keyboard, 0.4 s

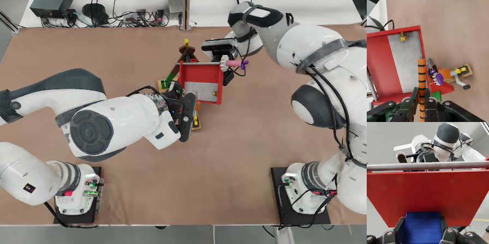R 70 547 327, -46 -21 -87, -84 41 35, 51. L -11 517 268, 38 75 55, -13 63 -77, 10. Camera 934, -1 94 35, 100 1 0

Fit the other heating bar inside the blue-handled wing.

R> r1 s1 x40 L> d9 r14 w14 k1 q3 l4 x10
